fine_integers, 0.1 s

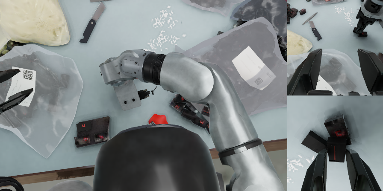R 282 50 24, 19 -9 -98, -16 98 -12, 22. L 249 272 160, 47 -79 -39, -85 -52 2, 48. Camera 109 18 698, 16 -1 -99, -9 -100 0
28154,4995,2367,-2572,29470,-1556,2247,24948,27203,15993,19638,-10790,12756,4824

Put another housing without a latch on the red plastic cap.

28153,4997,2358,-2562,29459,-1553,940,24929,27197,15983,19634,-10779,12763,4908
